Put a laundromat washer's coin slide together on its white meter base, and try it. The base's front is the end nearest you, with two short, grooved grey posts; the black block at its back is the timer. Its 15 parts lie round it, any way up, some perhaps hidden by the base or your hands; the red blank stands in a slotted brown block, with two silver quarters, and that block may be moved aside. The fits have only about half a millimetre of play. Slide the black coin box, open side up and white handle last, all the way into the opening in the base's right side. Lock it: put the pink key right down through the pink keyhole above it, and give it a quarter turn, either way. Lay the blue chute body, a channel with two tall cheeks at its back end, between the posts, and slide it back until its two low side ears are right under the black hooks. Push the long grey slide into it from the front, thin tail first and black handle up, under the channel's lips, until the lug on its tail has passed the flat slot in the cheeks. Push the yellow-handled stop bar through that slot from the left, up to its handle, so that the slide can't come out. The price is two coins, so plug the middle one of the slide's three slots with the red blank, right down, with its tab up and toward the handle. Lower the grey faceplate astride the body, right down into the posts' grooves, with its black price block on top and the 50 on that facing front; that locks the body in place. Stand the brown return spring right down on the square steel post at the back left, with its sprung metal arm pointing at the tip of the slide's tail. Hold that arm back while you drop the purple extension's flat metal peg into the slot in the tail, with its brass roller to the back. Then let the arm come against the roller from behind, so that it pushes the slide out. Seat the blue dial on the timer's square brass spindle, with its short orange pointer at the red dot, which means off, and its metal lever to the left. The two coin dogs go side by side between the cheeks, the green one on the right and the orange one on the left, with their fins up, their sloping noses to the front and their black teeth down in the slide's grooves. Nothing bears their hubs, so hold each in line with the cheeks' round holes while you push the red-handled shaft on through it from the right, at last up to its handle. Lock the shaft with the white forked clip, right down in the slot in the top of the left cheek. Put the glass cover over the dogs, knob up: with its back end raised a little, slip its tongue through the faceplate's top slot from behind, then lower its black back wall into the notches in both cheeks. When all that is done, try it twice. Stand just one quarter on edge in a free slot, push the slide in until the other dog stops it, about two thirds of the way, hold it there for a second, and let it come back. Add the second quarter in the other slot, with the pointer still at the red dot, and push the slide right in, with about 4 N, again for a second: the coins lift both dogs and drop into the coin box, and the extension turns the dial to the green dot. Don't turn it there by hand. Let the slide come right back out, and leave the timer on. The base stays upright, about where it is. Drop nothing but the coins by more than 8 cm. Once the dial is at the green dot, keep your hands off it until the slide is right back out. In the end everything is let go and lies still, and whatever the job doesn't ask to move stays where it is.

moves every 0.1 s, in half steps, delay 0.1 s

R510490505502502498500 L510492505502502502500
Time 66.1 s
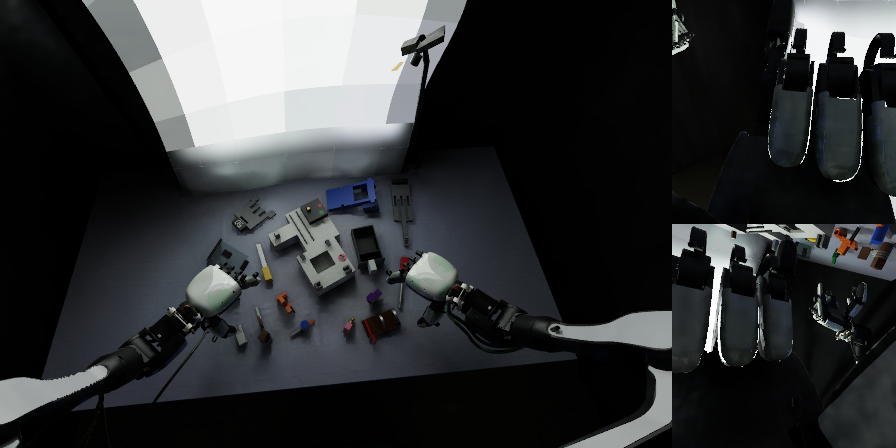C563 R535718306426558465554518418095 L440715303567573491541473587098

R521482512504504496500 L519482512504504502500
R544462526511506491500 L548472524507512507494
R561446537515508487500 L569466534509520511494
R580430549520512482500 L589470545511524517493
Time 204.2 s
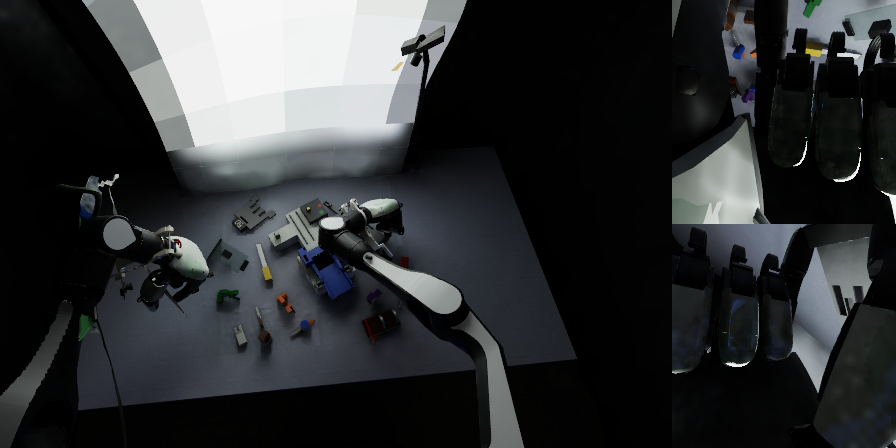C563 R526732348483598512436499423043 L405694298490564424556567549034

hold
hold
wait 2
R500504500
R500506498498498498490
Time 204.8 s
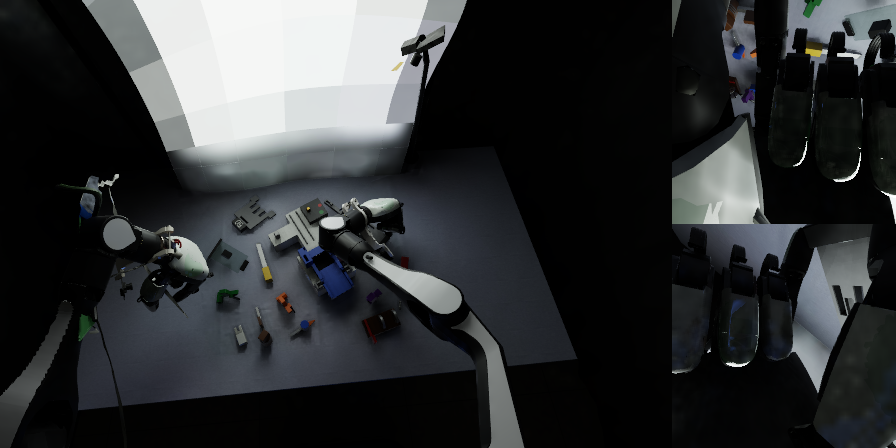C563 R526732349484598513436499423043 L405694298490564424556567549034

R502514500
R502518500
R502520500
R500516500498500498490
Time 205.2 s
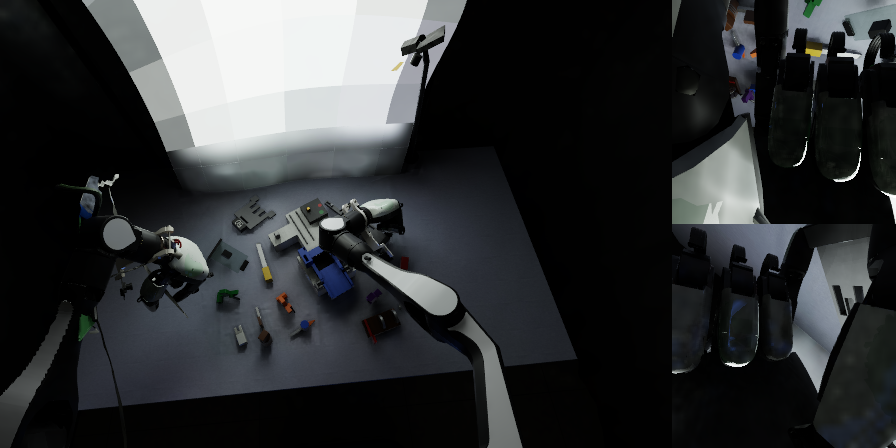C563 R527734349485598512436500423043 L405694298490564424556567549034

R500516500
R498518500
R498516498
R500510496
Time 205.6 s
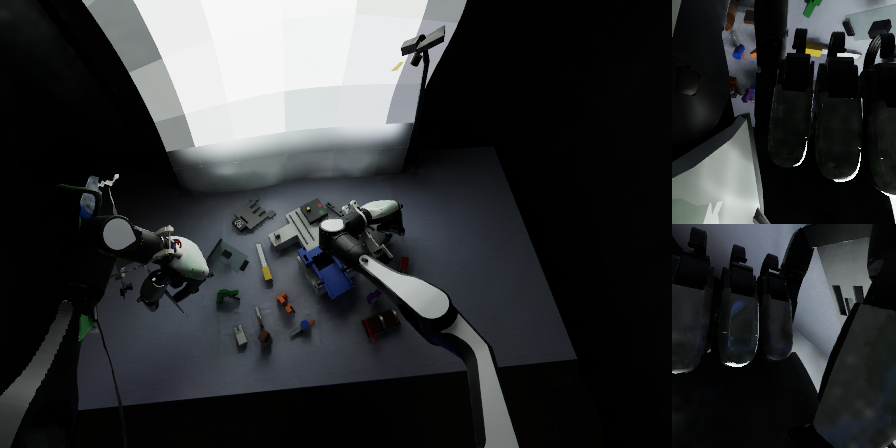C563 R527737349485598512436500423043 L405694298490564424556567549034

R498506498
R500504498
hold
hold
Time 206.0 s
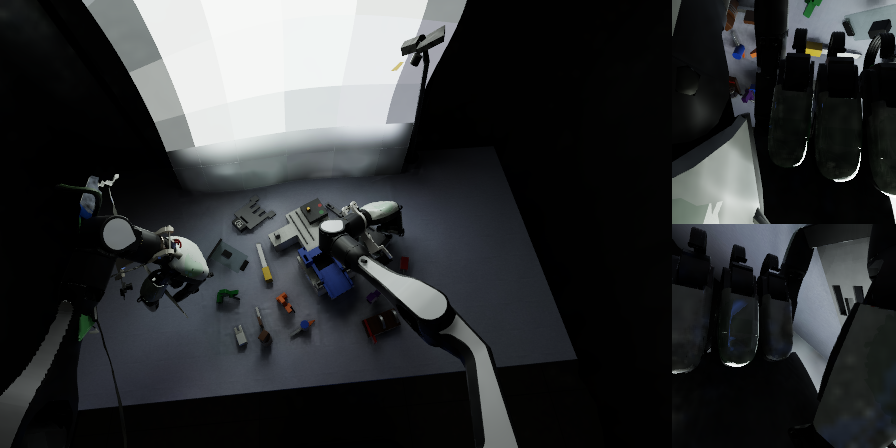C563 R527737349486598512436500423043 L405694298490564424556567549034

R498502498498498500521
R500502500498498500521
R500500500500500500518
R500500500500500500511
R500500500500500500508
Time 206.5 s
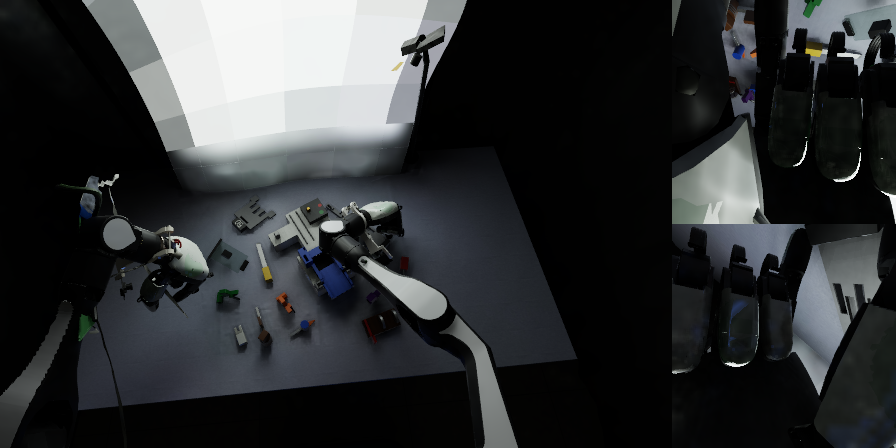C563 R527737349486598512437500423051 L405694298490564424556567549034

R500500500500500500506
R500500500500500500505
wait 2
R498496502
R494492503
R489482507
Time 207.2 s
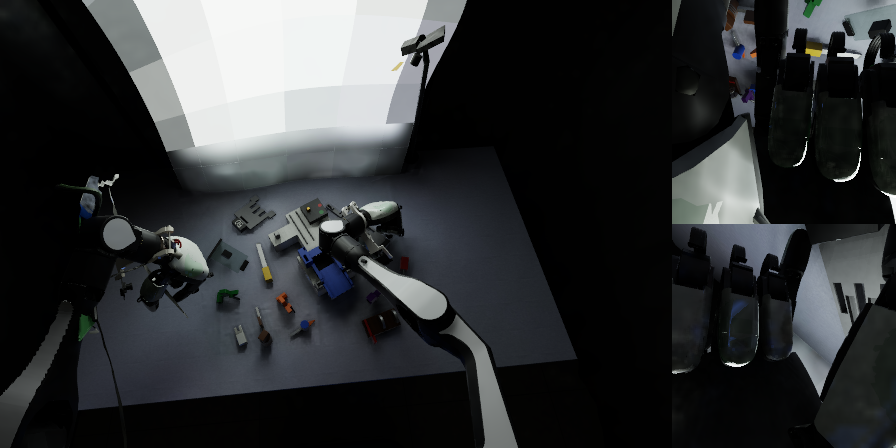C563 R527737349486598512437500423054 L405694298490564424556567549034

R487476509
R479458516
R472444522
R479460516
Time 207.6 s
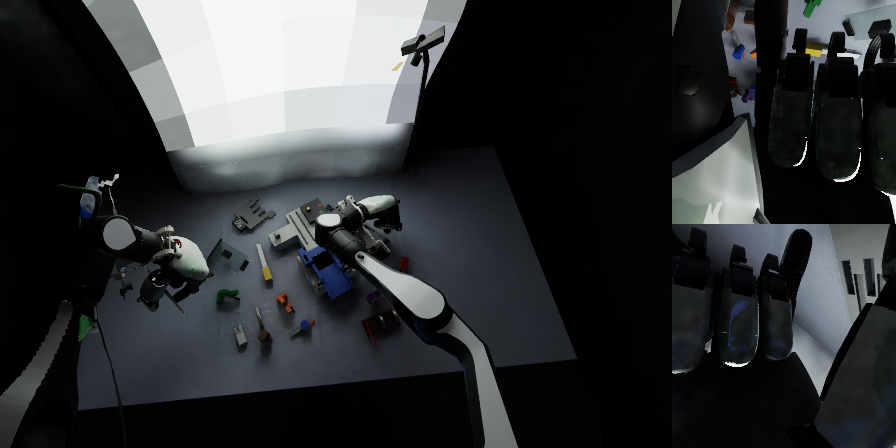C563 R525731351486598511437500422054 L405694298490564424556567549034

R485482507
R496500498
R500502496
R500502498
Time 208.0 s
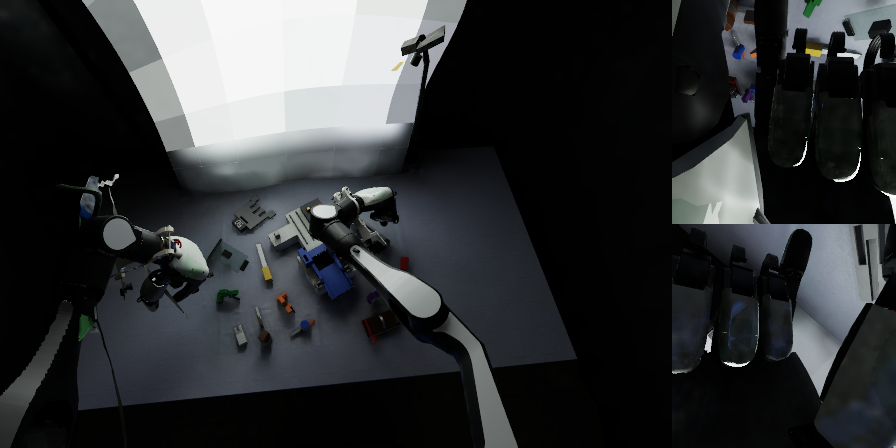C563 R522727353485598512437500422054 L405694298490564424556567549034

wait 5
R506490504 L515504515504504498500
R509478509500496500500 L531506533508510495500
R526456520500488502500 L556508555517516489506
R541438534500484504500 L574508572521520486506
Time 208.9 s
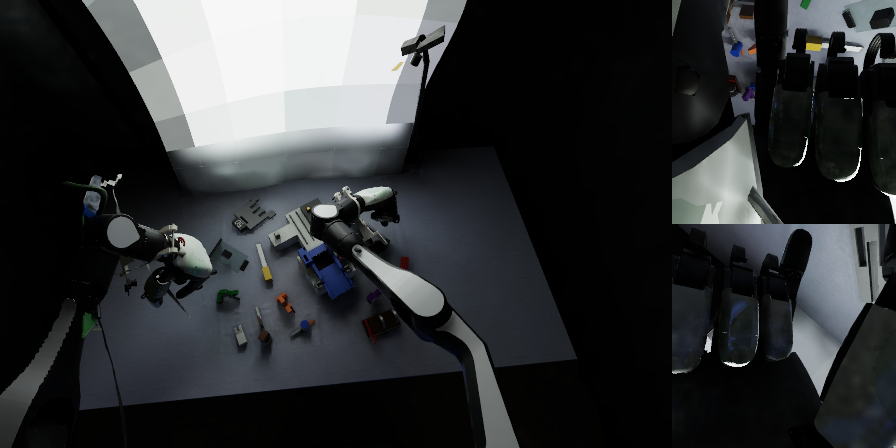C563 R523725354485598510440499420054 L409695303488568428560563549034

R573438542501476506500 L586506579525520484507
R597448546501468508500 L593506584525520484506
R621478538499458508500 L600504583526520482507
R636504527499454510500 L604504579526518482506
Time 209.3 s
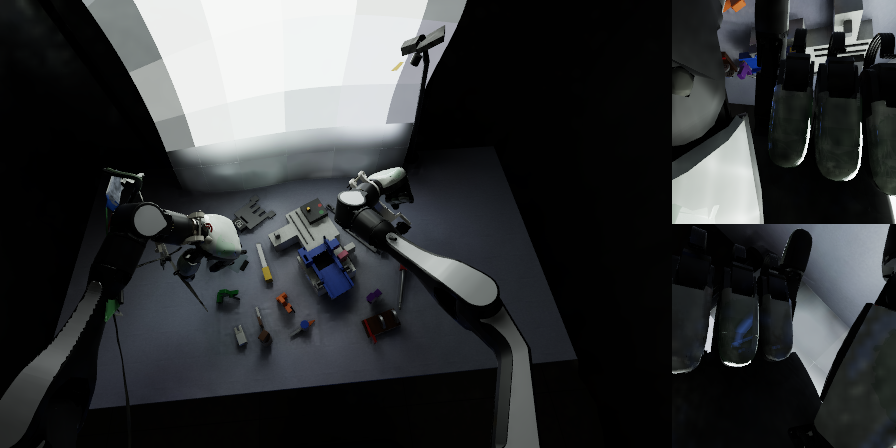C563 R535716362478597505461496408054 L426696319486581443574547549037

R642514508499450512500 L606502575526516482507
R645512492499446512500 L606502571525516484507
R637496467499442512500 L609500569525514484508
R627484446499440512500 L613500566526514482507
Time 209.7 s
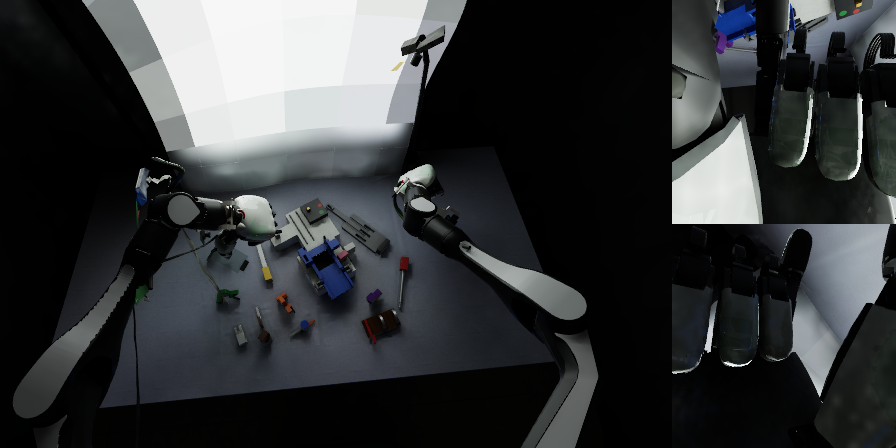C563 R554719362471596495495493400054 L442697332490590458582531548039

R607464423501440514500 L615498562526510482508
R588450409501442514500 L616498558524508482507
R565438397501446512500 L616498556523508484508
R549432394501452512500 L618500552523506484507
